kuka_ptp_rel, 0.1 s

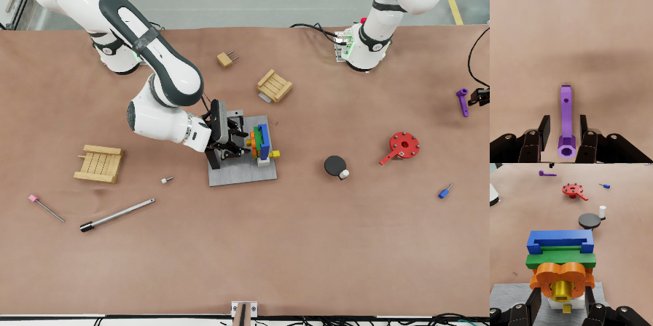R joints 22 29 20 -108 69 146 -115, 480 17 173, -8 77 -63, 99 10 0, 54. L joints -69 -23 121 -138 44 136 22, 269 899 64, -17 1 -99, -7 -100 0, 38. Camera 827 30 932, -34 -2 -94, 0 100 -2

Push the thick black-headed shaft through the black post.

R: PTP_REL {A1 -0.27, A2 -0.51, A3 -0.04, A4 -0.35, A5 -0.09, A6 -0.32, A7 0.05}
R: GRIP(54.2)
L: GRIP(38.3)
